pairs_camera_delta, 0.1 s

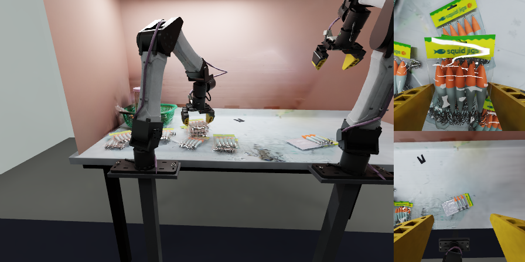R 520 -248 735, 4 68 73, 100 0 -5, 94. L 2 -39 892, -6 83 55, 96 -9 25, 89. Camera 329, 0 -94 -33

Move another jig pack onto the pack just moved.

R: position x=+0 y=+0 z=+0 | L: position x=+1 y=+4 z=+0 rotation rx=-0.5 ry=+0.3 rz=+0.5 grip=-40
